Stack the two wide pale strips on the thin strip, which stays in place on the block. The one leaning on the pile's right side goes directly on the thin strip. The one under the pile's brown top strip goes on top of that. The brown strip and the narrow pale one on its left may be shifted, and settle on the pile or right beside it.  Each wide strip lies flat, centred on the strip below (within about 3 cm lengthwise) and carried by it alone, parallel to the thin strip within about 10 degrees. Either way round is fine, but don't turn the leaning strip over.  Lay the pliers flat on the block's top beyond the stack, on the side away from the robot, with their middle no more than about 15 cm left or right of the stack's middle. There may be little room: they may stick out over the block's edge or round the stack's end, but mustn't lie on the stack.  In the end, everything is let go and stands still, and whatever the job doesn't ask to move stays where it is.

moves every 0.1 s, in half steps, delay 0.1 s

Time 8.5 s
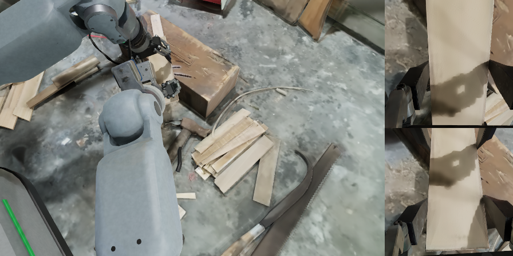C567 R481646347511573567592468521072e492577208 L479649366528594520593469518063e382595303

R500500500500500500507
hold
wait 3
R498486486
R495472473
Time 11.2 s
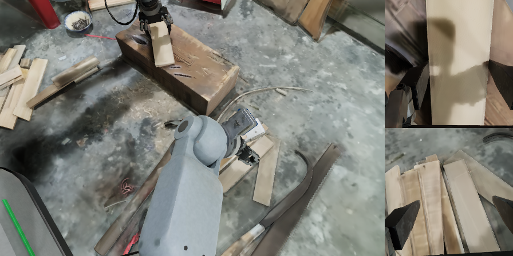C567 R545668313552582526546499411085e487581207 L474668413510599514598488517063e403567342

L483496522503494500490
L483496522503494500490
L485500516
L492500507
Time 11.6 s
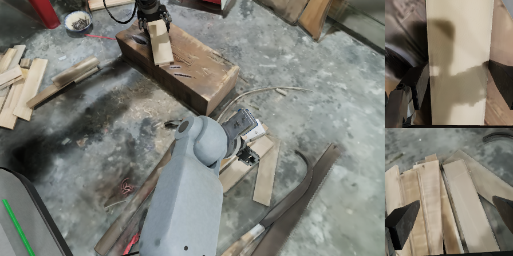C567 R545669313552582526546499411085e487581207 L473668414509598515598488518063e402567343

L495498506
L498498503
hold
hold
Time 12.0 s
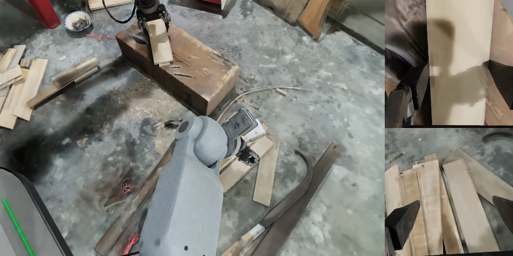C567 R545669313551582526546499411085e487581207 L472668415509598515597488519063e402567343

hold
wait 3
R502516504500500500485 L500500500500500500528
R507532508500500500485 L500500500500500500528
R514552508498502499489 L500500500500500500525
